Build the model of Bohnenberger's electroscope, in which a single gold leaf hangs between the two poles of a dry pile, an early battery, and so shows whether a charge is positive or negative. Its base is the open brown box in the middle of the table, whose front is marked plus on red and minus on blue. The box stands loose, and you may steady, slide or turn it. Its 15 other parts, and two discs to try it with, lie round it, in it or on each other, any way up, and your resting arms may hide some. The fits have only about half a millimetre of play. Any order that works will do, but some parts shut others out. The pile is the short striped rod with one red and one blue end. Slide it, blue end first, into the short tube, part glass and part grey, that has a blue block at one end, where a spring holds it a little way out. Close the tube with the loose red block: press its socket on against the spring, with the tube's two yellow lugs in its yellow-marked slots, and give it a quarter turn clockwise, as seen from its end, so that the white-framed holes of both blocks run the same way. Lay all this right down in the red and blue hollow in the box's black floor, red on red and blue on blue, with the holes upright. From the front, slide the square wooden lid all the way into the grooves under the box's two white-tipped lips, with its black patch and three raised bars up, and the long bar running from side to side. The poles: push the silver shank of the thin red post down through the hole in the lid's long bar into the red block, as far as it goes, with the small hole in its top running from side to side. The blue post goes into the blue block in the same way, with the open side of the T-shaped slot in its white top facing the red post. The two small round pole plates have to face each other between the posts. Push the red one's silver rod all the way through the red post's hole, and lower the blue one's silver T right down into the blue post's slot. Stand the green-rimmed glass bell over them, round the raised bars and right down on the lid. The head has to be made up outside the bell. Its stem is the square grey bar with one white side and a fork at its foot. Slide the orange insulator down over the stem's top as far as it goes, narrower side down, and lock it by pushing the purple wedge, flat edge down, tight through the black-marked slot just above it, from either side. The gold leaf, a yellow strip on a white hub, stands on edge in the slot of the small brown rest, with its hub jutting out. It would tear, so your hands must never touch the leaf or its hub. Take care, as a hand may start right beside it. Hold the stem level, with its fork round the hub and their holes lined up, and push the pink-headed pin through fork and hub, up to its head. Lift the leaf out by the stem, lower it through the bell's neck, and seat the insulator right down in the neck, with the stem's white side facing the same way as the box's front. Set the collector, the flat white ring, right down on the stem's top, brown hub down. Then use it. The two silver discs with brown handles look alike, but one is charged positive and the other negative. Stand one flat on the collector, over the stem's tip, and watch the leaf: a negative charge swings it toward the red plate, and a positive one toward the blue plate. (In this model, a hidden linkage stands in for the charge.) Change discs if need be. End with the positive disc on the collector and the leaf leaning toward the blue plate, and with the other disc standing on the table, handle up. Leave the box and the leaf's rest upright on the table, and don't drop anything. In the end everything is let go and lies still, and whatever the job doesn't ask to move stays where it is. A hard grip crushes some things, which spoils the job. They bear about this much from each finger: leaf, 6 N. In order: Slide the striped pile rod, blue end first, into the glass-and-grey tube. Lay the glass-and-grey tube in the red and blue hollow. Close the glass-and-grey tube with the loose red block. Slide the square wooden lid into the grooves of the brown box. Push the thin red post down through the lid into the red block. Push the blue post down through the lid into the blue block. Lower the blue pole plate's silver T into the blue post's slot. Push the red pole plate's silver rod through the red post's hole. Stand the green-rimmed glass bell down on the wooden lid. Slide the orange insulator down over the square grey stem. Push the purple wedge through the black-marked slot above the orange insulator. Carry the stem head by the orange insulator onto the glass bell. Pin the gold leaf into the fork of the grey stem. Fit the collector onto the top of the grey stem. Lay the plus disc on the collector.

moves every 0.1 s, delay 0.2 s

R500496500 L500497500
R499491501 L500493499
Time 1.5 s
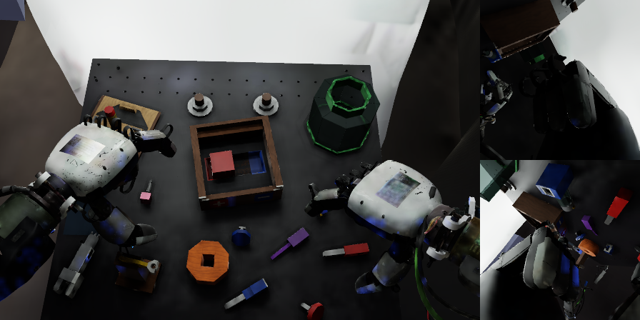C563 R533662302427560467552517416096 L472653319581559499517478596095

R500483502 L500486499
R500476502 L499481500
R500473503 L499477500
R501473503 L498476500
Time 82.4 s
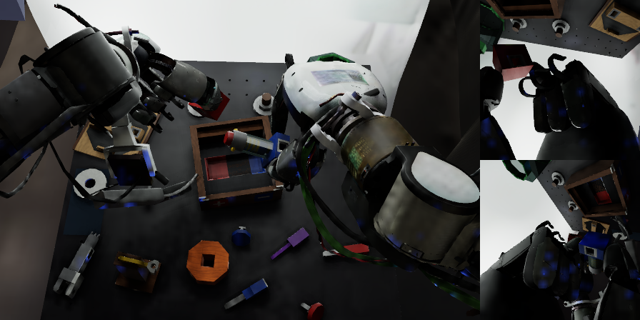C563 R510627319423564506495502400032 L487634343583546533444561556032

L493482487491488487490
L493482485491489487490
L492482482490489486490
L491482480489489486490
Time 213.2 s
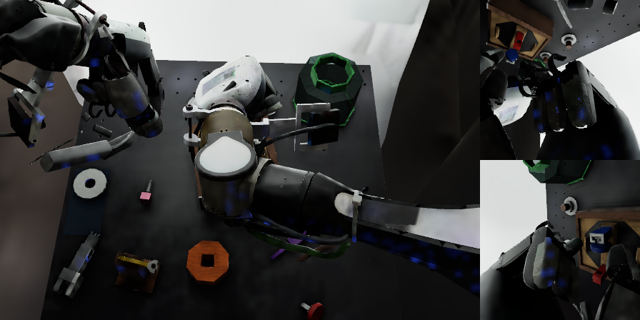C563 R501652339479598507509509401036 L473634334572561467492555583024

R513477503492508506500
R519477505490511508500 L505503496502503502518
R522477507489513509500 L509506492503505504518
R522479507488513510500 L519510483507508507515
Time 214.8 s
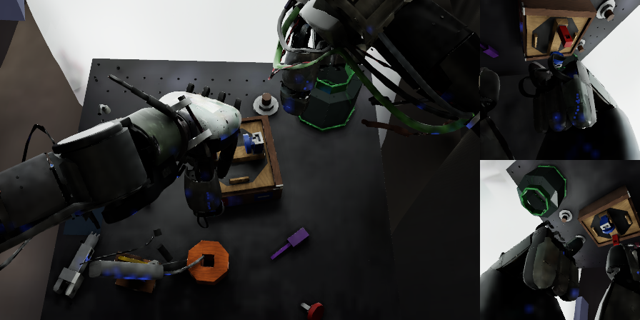C563 R517628341438577483480463409036 L494645315548583473514523596038

R513490503494506510500 L528516472506514499500
R513490503494506510500 L528516472506513499500
R513490503494506510500 L528517469504514498500
R513490503494506511500 L529516469503514497500
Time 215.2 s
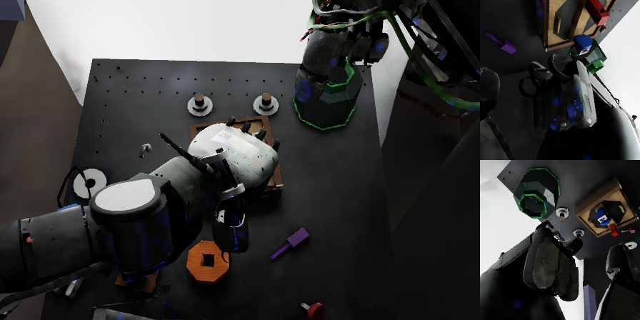C563 R520624342427566482479453414036 L503650306545585474529514595038

R513489504494506511500 L529516470503514497500
R510493503496504507500 L519512479502509499500
R509493503497504507500 L519512479501509498500
R508492501496504510500 L522513478502510497500
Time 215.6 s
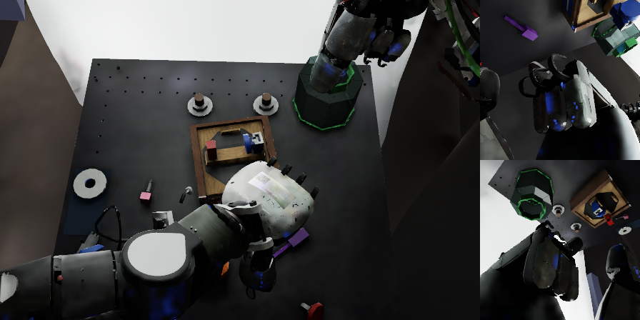C563 R524620342418554483481445419036 L513655296544585471544507589038

R509491502496505510500 L523514476502511497500
R511494503497504507500 L520512477501510497500
R510494502497503507500 L516512482500508498500
R508493502497503508500 L511513487500506499500
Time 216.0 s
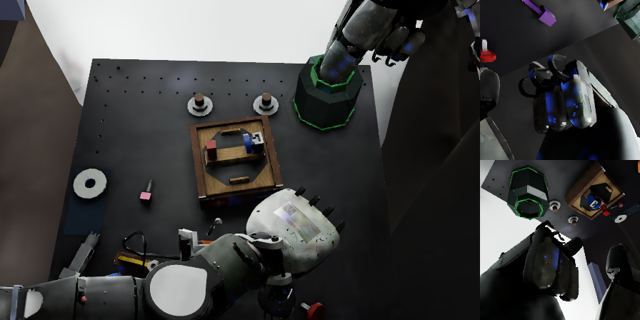C563 R527617343411543485484439422036 L520659289544584469555502584038

R508494502497503508500 L510512489500504499500
R508495502498503506500 L508510492500503499500
R506496501498503505500 L506508493500503499500
R505497501499502504500 L505507495
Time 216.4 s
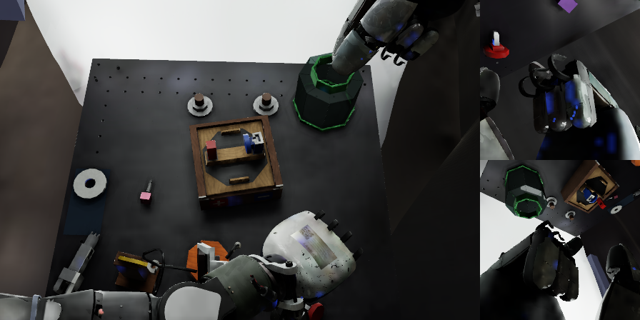C563 R529614343407534486488436424037 L524663284544583466561500579038

R503498500 L503505496
R504497501499501503500 L502506498
R504496501498501504500 L501507499500501500500
R505495501498502505500 L500509499
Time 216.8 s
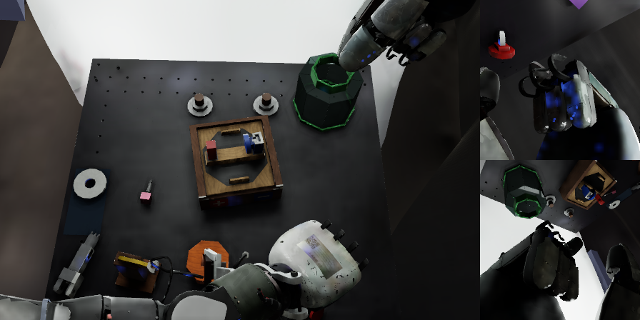C563 R530613343405529488489434425037 L526665282544583465563499578038

R504497501499502503500 L500507499
R502499500 L501504499
R501500500 L501502499
hold
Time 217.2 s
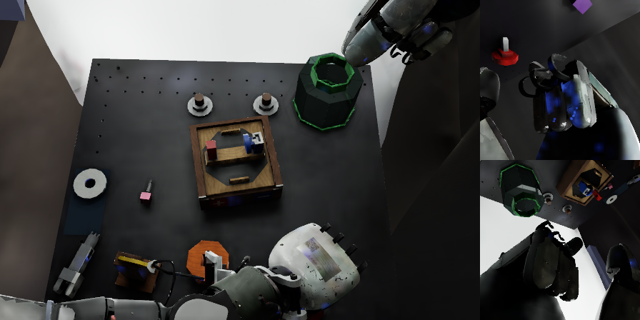C563 R531612343404525489491433427037 L526667282544583465563499578038

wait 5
L500503500
L501506499
L501508498500499500500
L501507498
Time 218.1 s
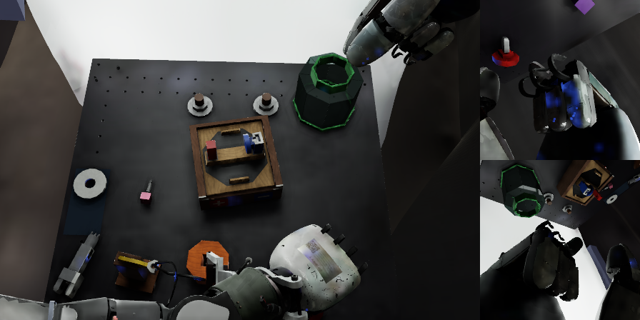C563 R532612343404525489491433427037 L526668282544583465563499578038

L501506499
L500505500
L500506500
L500506500
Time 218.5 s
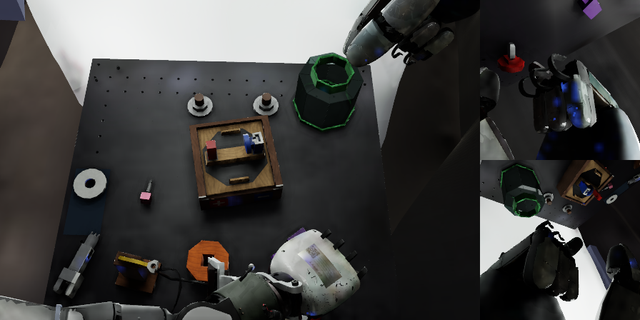C563 R532612343404525489491433427037 L527670281544583465563499578038

L499504500
hold
hold
hold
